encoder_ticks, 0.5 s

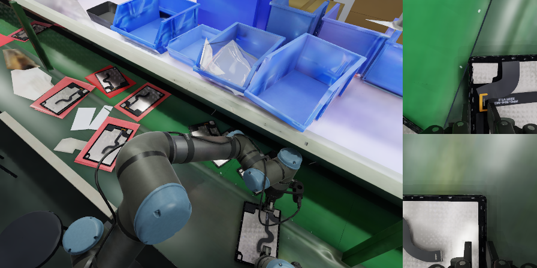R joints -39 -73 -159 -25 84 120, 297 -194 26, 21 9 -97, -91 -34 -23, 18. L joints -115 -124 -88 -65 84 44, 504 -114 30, -16 -6 -98, -92 -36 17, 22. Camera 51 -115 975, 50 37 -78, 59 -80 0
1606,1219,242,1759,3006,3408,18,735,640,1045,1304,3008,2546,22

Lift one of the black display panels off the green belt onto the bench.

1636,1245,234,1738,2992,3449,18,727,644,1036,1303,3006,2552,22
